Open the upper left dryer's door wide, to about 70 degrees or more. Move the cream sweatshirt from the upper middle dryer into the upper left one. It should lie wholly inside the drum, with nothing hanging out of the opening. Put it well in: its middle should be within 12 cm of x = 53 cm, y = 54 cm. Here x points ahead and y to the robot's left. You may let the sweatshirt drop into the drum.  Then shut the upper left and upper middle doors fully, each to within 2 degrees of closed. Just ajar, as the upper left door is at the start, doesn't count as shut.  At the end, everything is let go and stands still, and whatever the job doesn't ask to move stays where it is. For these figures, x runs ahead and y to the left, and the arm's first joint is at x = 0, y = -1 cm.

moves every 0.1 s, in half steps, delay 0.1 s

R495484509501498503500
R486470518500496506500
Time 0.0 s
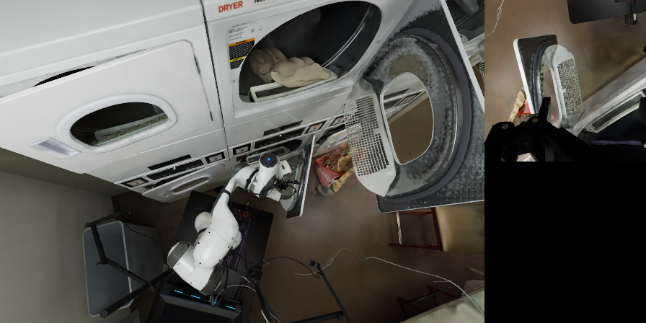C574 R540799301518597487411522540083e456729213

R464430542501492513500
R446392562502486522500
R424362580502480527500
R414348589501476530500
R401348588499472530500
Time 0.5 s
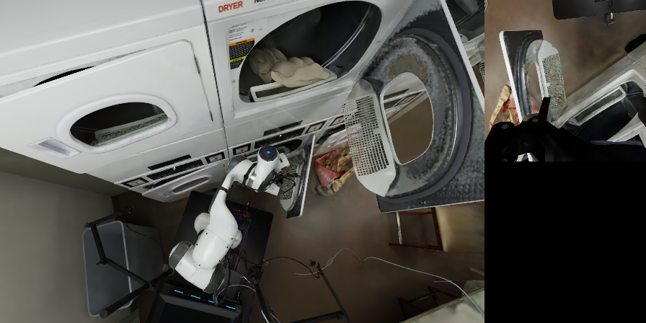C574 R531786309511599491407513535083e459728215

R396350586499470530500
R388352579499470525500
R384352573499468523500
R375354561499468519500
R372356553500468517500
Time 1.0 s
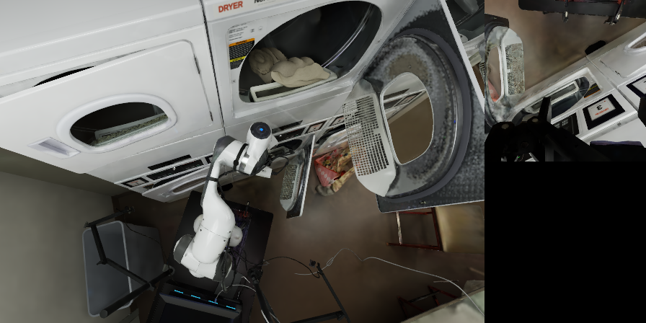C574 R509760322498600494402499519083e464725223

R367358538499470513500
R362360530499470508500
R358362518500474504500
R353366507499478502500
R348372494501480498500
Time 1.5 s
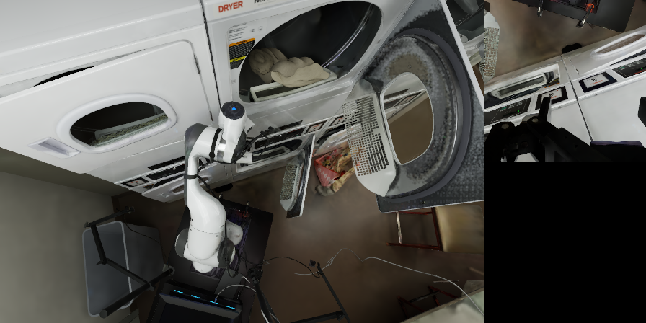C574 R483736326494600495400494499083e466723231

R345378485501482496500
R341388472504484495500
R340394465505486493500
R336408458507488492500
R334418452510490491500
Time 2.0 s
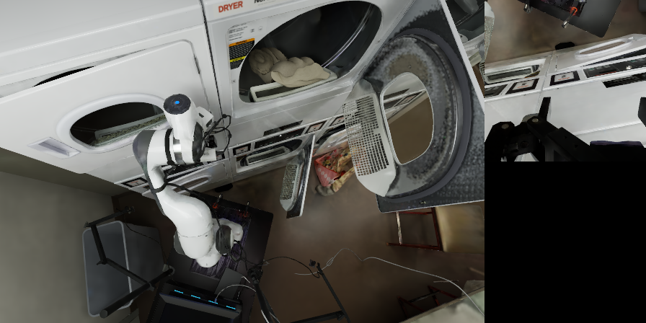C574 R452717320500600497401500486083e464722238

R331436454514492491500
R331450455516494491500
R330468462518496492500
R328482467519498495500
R327494471522498498500
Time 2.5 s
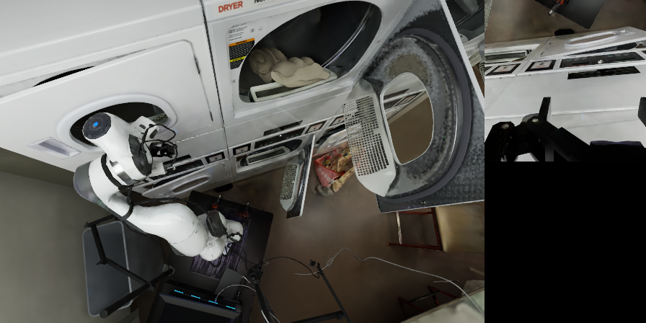C574 R418708310508599509402509481083e458722244

R323500476525498501500
R319502474531498508500
R314502470534498511500
R314496464541500516500
R312494459547500518500
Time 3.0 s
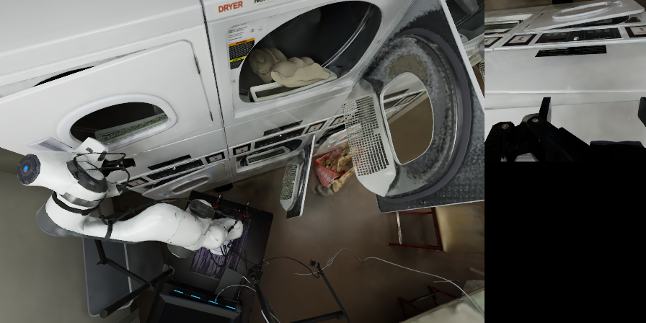C574 R385709302510595530403516481083e451724248

R317484459554500521500
R324478461558500523500
R334468463562502522500
R344462465567504522500
R359452464569506521500
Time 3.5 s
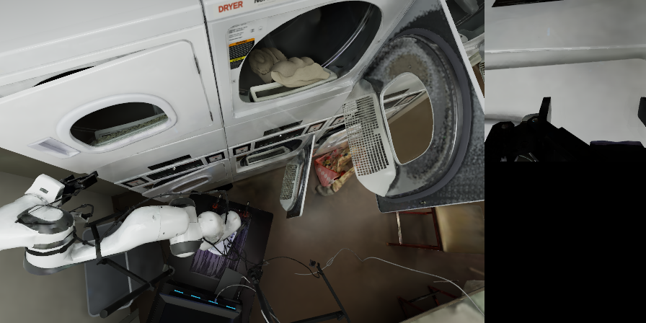C574 R354704294501576565402512487083e442726249

R370446464572510519500
R393438465574516518500
R410434467575520516500
R440440477568526512500
R466446489561530509500
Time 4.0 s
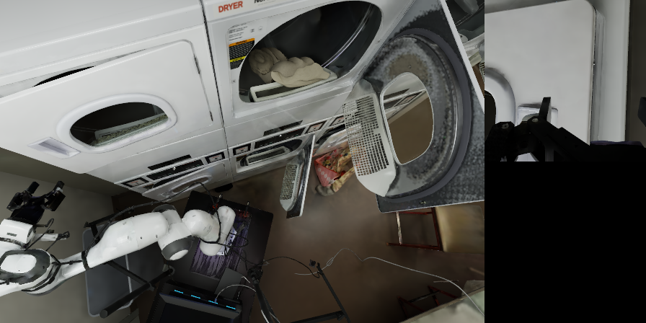C574 R332693286501536593400505499083e428732244

R495454507552538505500
R515458521545542505500
R532462540538544502500
R542468553530544499500
R542476553518534498500
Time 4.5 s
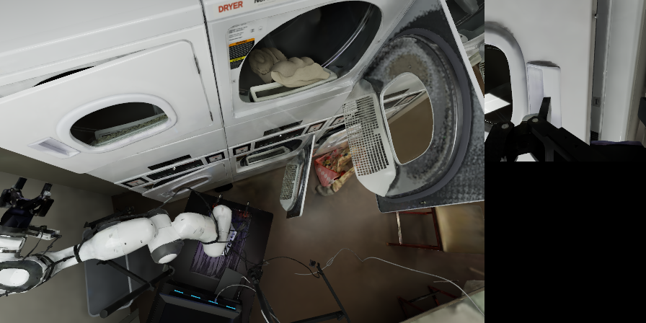C574 R331685288522502597403499522083e418739241

R538482547510524497500
R527486525503514499500
R522488511501508498500
R516490502499506497500
R513492499499506497500
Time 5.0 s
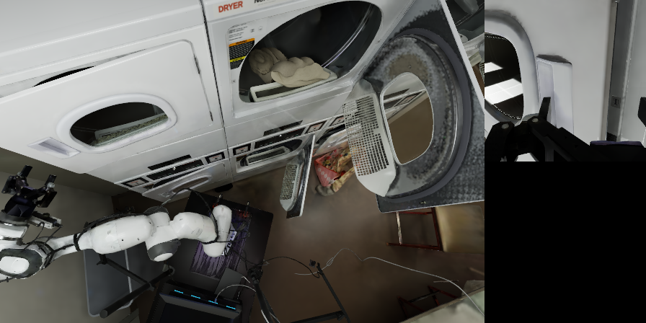C574 R334683295533495594406497533083e415741243

R513492499
R513492501
R509496499
hold
hold
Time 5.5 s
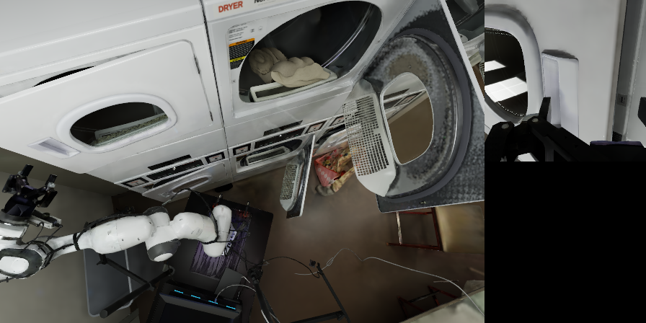C574 R336681295535495594406498535083e415742243

hold
hold
hold
hold
hold
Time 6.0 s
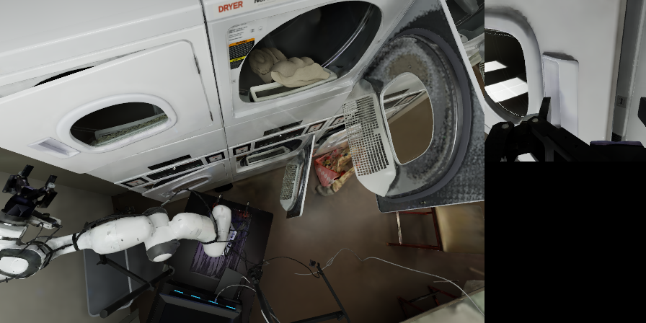C574 R336682295536496593407498536083e414742242

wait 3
R505498515498498499500
R510500530496500499500
R520502553494498500500
R528504571489498500500
R531500568491496501500
R530498555493492502500
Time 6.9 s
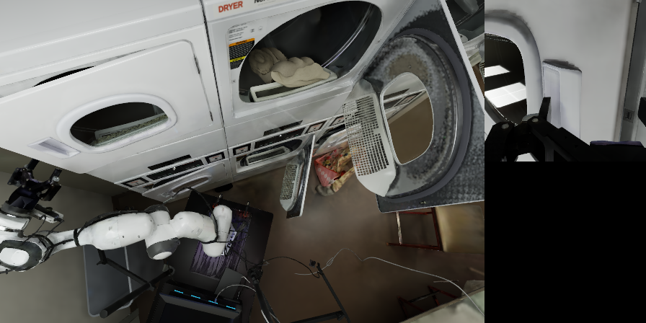C574 R339683302538500592408500538083e416741244

R531494497496486500500
R533492448496482500500
R552488389496476499500
R573488350497474497500
R600492331498478495500
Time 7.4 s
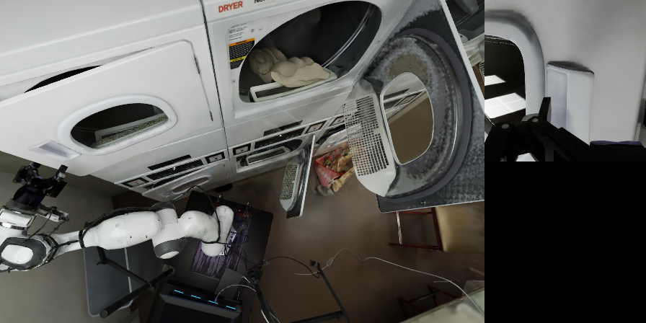C574 R344682300531507595405503531083e426734245

R622498324500482494500
R638504333500484496500
R646510345498486495500
R655512356494486498500
R661512367489486500500
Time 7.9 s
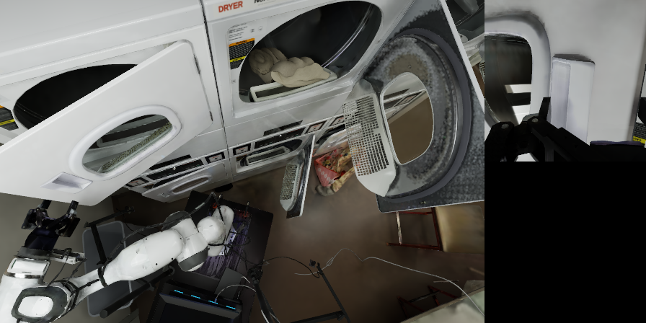C574 R362679269515515598401508513083e449725236

R670510377484482502500
R676510384478480502500
R683508393474476501500
R686508403472474500500
R687514416471470497500
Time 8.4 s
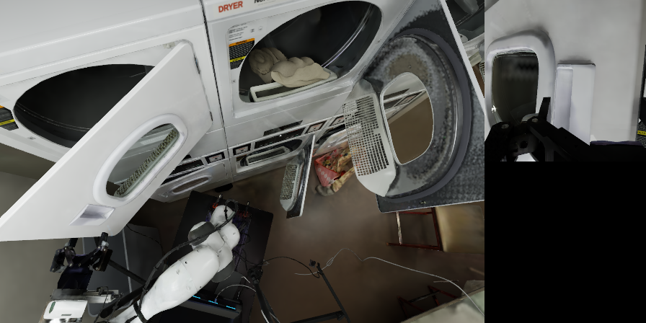C574 R390679244496530595400507494083e474724228

R688520425469470497500
R688524436471468493500
R689528445471468491500
R691530456478468491500
R691530463482466491500
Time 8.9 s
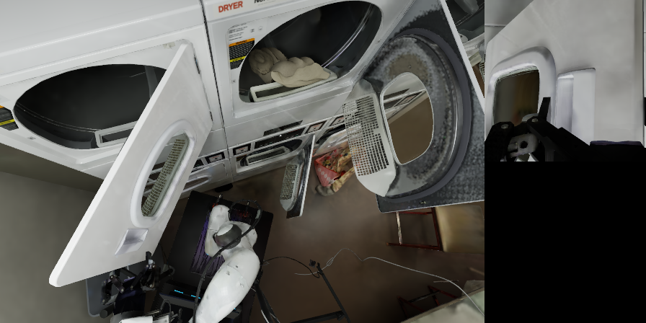C574 R424679229474547584405505468083e497729227

R691528472490466492500
R693524479495466496500
R691518489504468501500
R691514495509470505500
R688512502515472512500
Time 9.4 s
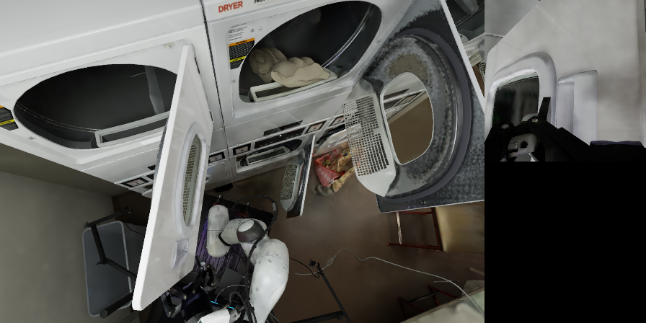C574 R460680224453550573417503444083e516738232

R686510506519476516500
R683510515522480521500
R683510522525482525500
R677510530528486528500
R671510535530490529500
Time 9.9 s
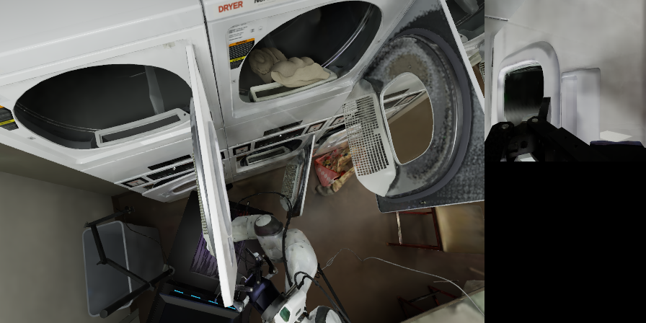C574 R496680229433535566430500429083e531752238

R655512537528494528500
R643516534526496527500
R623516531525500525500
R608516525521502523500
R589514520518504520500
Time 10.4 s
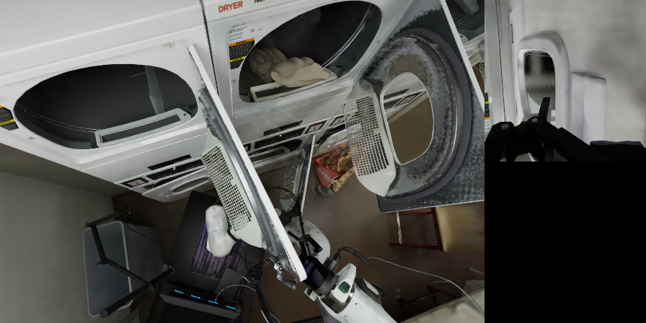C574 R526682240423514563437498423083e541767246

R577514513517506517500
R558510505514506514500
R547508501513508511500
R531506493512508509500
R520504486510508506500
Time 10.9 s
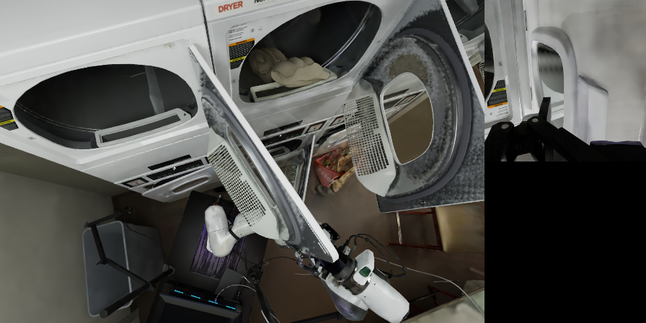C574 R541685248421503562438496421083e544774250

R510500480507508505500
R502498477507508503500
R498498473506508502500
R498498473506508502500
R498498473506508502500
R498498473506508502500
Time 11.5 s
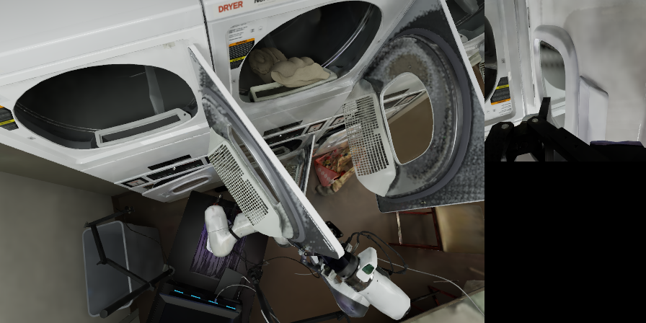C574 R543686249421501562438497421083e545776250

R497500475504508501500
R499504480504508501500
R499504487
R500504496
hold
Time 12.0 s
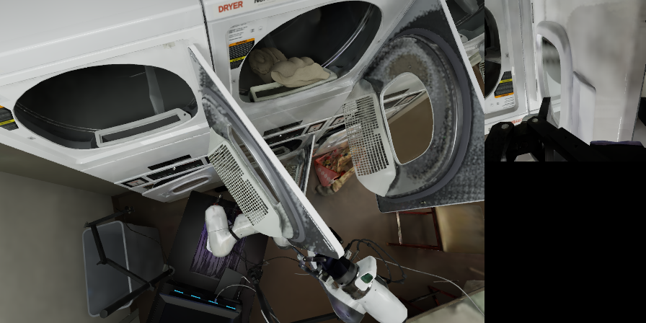C574 R543685245424499565435498424083e545777248

hold
R497498503
R495498502
R496498500
R496498499
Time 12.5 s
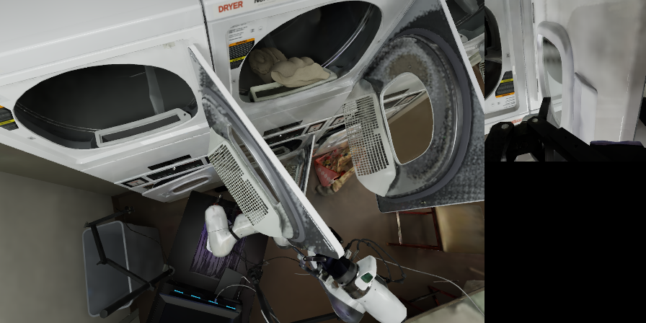C574 R543686246424498565435498424083e546778249

R497498497
R497498497
R497500497
R510498485501500503500
R523496475504504506500
R550492453506506513500
R579492436508510518500
R606496460507512520500
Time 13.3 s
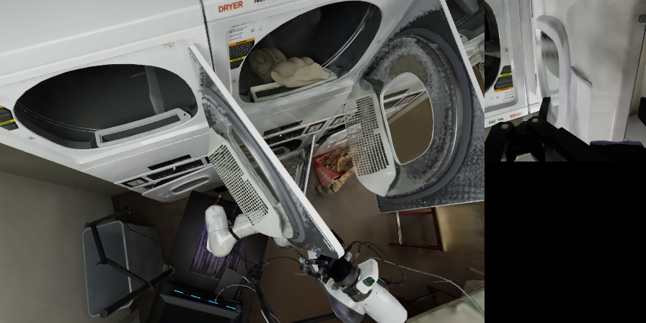C574 R545684242424494565435498424083e546778247

R622500490507514520500
R618502550501514515500
R607502600496510511500
R567496646489510502500e498488532
R534488672483508495500e495480552
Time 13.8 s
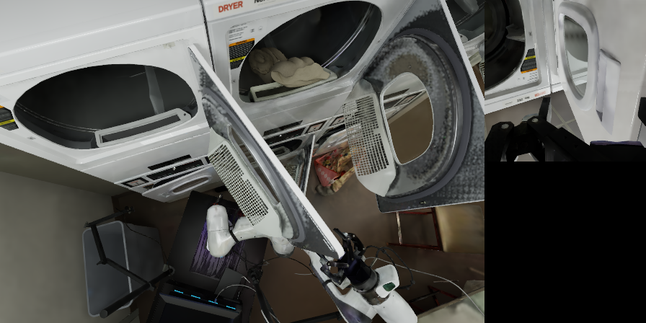C574 R563685245431485570430493429083e546780241

R492480681481508488500
R464474681479508483500
R452474679479512481495
R453474675479516481495
R466482676481518482490
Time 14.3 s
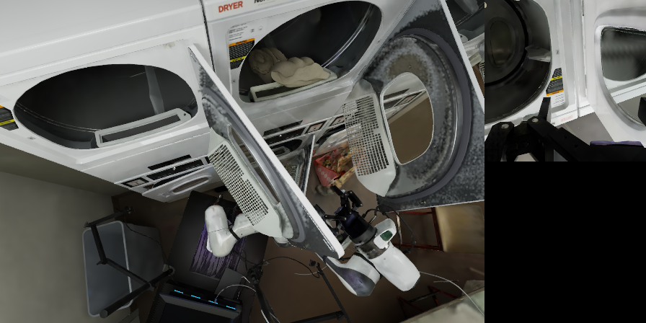C574 R560682280432499574427489433081e545777253

R479488676482520485494
R492496679484522487490
R500502680484524487494
R507508681484524487492e488490532
R509510682483526489500e487488527
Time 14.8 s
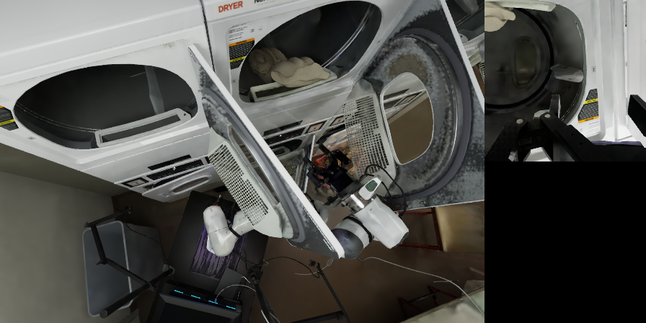C574 R555680315441513579420488442067e542774264

R511516680481528488500
R514522679482530486500
R510524678482530486500
R506522678482530485500
R502524677483532483500
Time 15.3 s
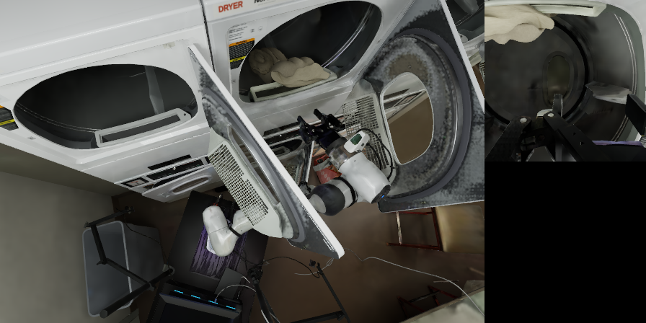C574 R554683350454526585411488456063e539773272

R501526674484532481500e471466530
R503526652484532481500e472466521
R512526629486530480500
R522518588489524483500
R524510559492520488500
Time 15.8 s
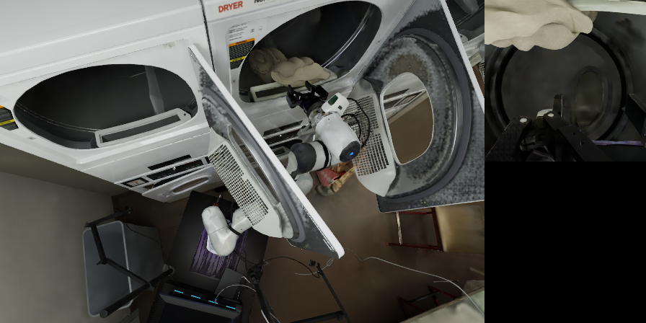C574 R549689381471536589404494471063e534771279

R528504528493514491500
R530500512493510495500
R531498503495508496500
R530498501495508496500
R529498503495508496500
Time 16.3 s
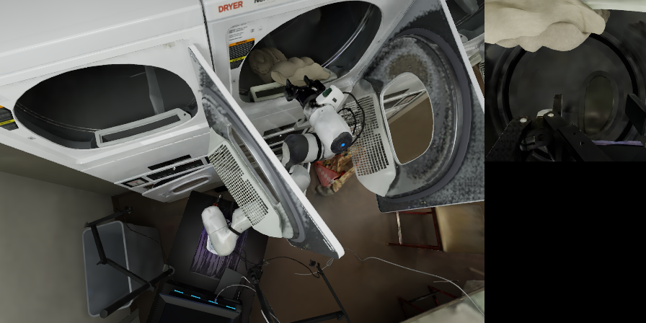C574 R548690387476538589403497475063e533769281

R527500502495508496500
R523500501496506499500
R517502500496504499500
R511502498
R506504500
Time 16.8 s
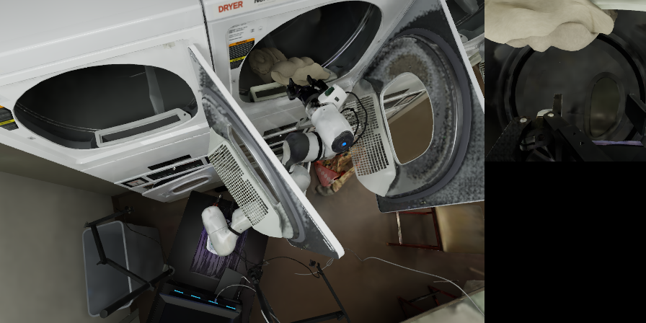C574 R552689387479540589402498478063e532767280

hold
R498504499
R496504499
R496502499
R496502499
R495504513
R496504526502500501500
R488512564506500502500
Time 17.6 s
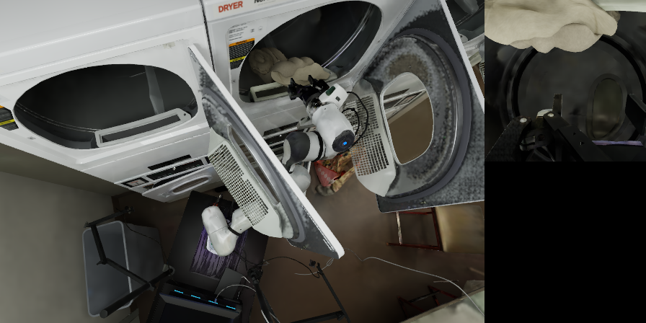C574 R552689387480541589402498479063e532766281

R480516600510498502500
R466528637514498503500
R455538660514496503500
R448554662512494502500
R445564652508494501500e470532561
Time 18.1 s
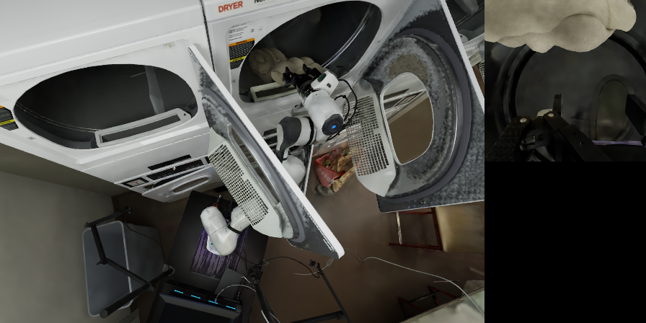C574 R548695406481539590402499480063e528768287

R455568622502496501500e476524544
R463568595496496499500
R473562564491496501500
R476556546489496500500
R480558535487496501500
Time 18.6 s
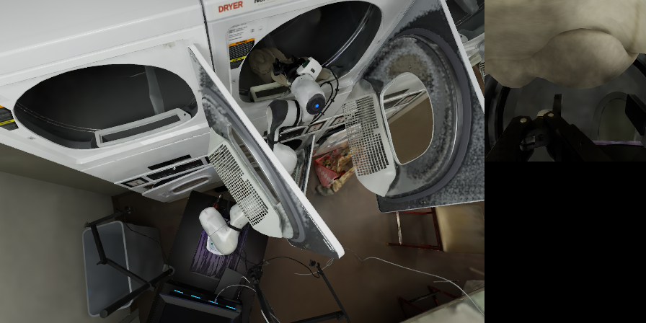C574 R542709426481543588402500479063e523771295

R481564527480496501500
R482556519482496502500
R482544514484496502500
R482526508489496502460
R480526507489496502460
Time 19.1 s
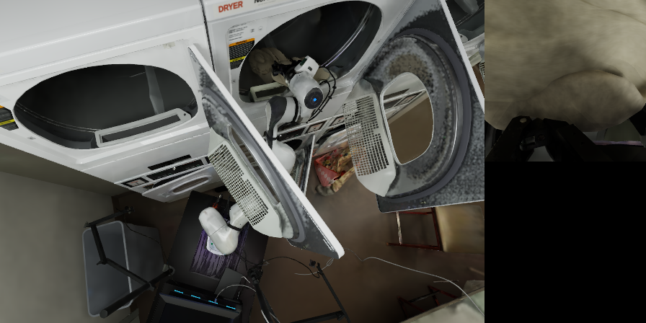C574 R542717430481550585402499479062e522771297

R479526509490496503460
R477524510492496503460
R477522510495496502460
R482520508495496502468
R489520506495498502477
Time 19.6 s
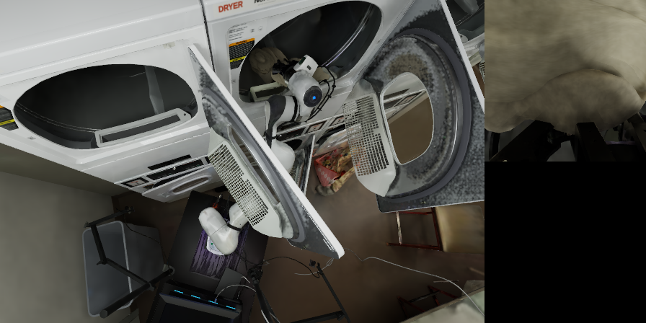C574 R540718430481552583402499478019e521769297

R498520506495500502484
R500520506495500502485
R498520506497500503486
R498520506497500503486
R498520506
R498520506
R498520506
R498520506
R498520506
R498520506
R498520506
R498520506
R498520506
R498520506
R498520506
R498520506
R497506503
R496492499498502506490
R488462487501500509490
R477432476504500512490
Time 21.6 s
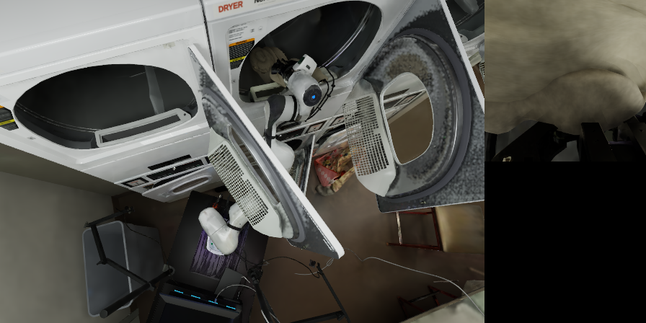C574 R540718430480552583403499478014e520769297

R455402457509492516490
R433376442513486522490
R414366430517478524490
R403368424518472524490
R405374420521470523490
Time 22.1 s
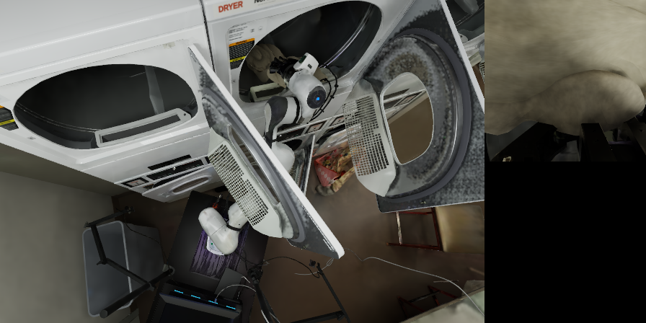C574 R533705422473548583404495472014e518763295

R410378416524468520490
R428390416526472516490
R440400417527474513490
R458420432525482508490
R472438444521486506490e532522484
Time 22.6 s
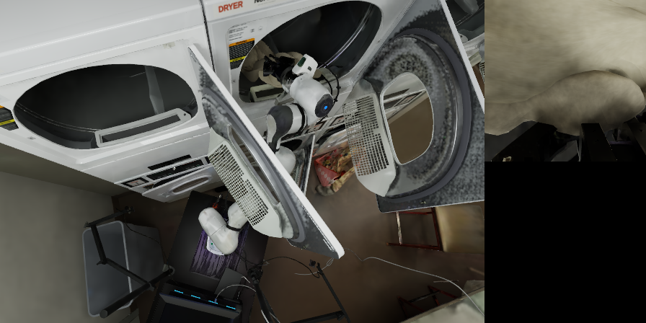C574 R521687408457537582410492457014e518760292

R483458461517490505490e528522487
R489468474515492506490
R493474484513496505490
R488474491513496505490
R486474492513496505490
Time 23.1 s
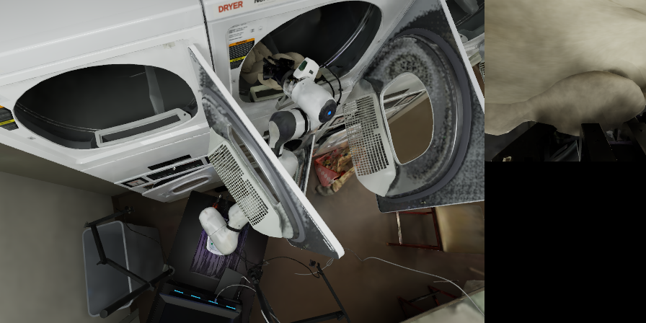C574 R520684403454535582412493453014e520760290

R486474492513496505490
R490476492513498505490
R494484493509498504490
R496492494506500502490
R495496496
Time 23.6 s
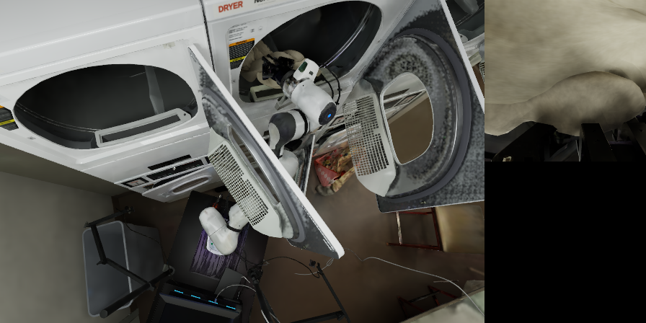C574 R519681403452530583413495451014e522762290

R496496499
R496496499
hold
hold
hold
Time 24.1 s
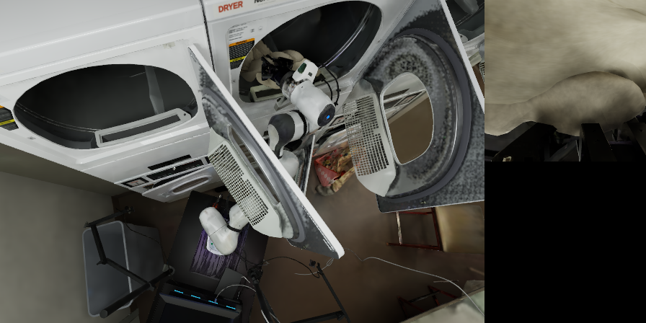C574 R518681402452529583413495451014e523763290

hold
hold
R502488490504498500490
R502480479508498497490
R511458449523498492490
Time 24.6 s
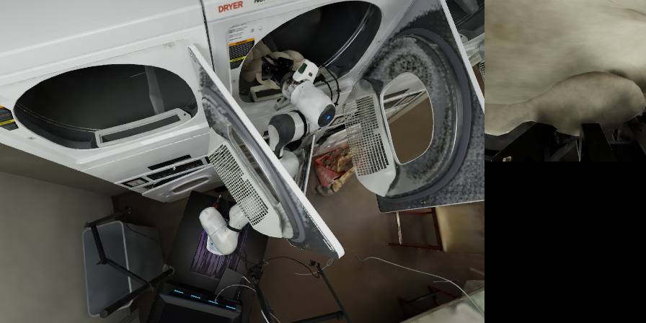C574 R518680402452528583413495451014e523764290

R522440423534500483490
R545432389546504475490
R564436368554508467490
R578456354552512465490
R584474350551514464490e580584432
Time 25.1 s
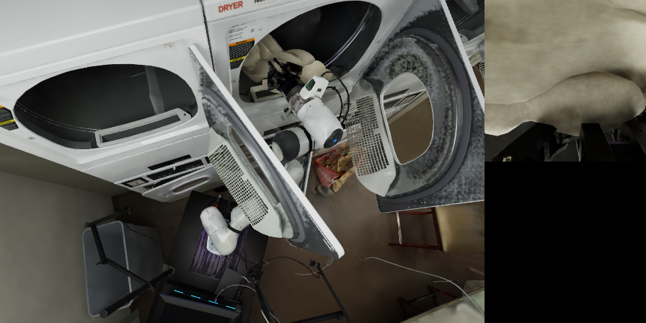C574 R525666384455513588412512454014e529767285

R579498357539510466490e573578430
R570518364529506469490
R555534369517496472490
R546544376508490473490
R531558381499484476490
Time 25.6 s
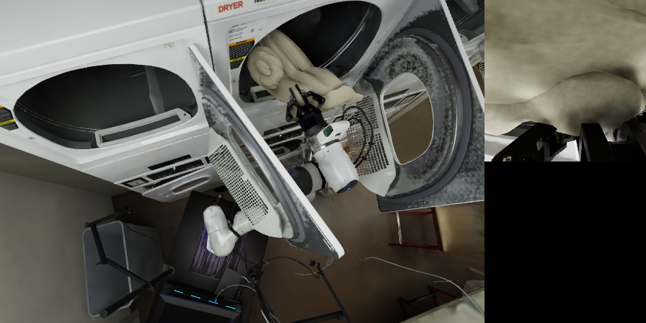C574 R540663356461501592413534463014e541777271

R526564384494480476490
R515572385488474476490e518506438
R508576387485468477490e513496439
R499586392480464475490
R495590397476462473490
